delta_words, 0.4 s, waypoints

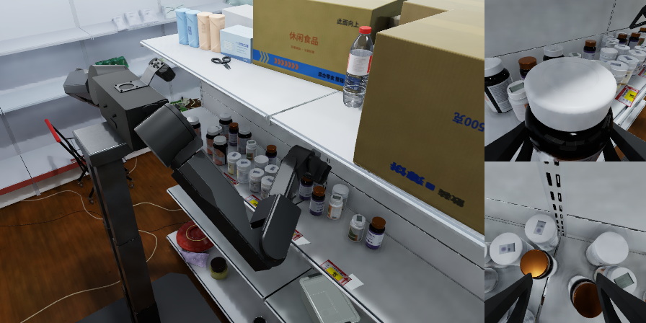R 249 734 994, 42 76 50, 76 1 -65, 69. L -200 762 1334, 98 21 -6, -6 -1 -100, 62. Camera 870, 0 56 83, 100 0 0

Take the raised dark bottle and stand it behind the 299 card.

R right 44 down 15 near 17 tipnear 2 cw 8 tipleft 1 open 1 L left 1 down 26 away 44 ccw 5 tipleft 1 close 41
